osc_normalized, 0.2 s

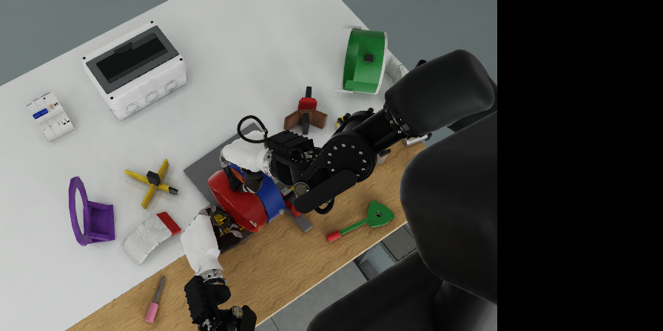R 399 43 183, -18 67 -72, 97 25 -1, 14, tips -110 118 150, -123 159 165, -106 114 121, -122 112 104, -143 110 95. L 395 63 47, 29 -92 -27, 96 26 12, 4, tips 49 122 185, 51 163 195, 52 125 145, 71 130 131, 93 133 126. Camera 27 244 1173, 36 -22 -91, -52 -85 0

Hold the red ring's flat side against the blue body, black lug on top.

[-0.006, 0.001, -0.002, 0.058, 0.018, -0.003, 0.89, 0.000, 0.000, 0.000, 0.000, 0.000, 0.000, 0.000, 0.000, 0.000, 0.000, 0.000, 0.000, 0.000, 0.000, 0.000, -0.005, -0.021, -0.002, -0.003, 0.002, 0.003, 0.95, 0.000, 0.000, 0.000, 0.000, 0.000, 0.000, 0.000, 0.000, 0.000, 0.000, 0.000, 0.000, 0.000, 0.000, 0.000]
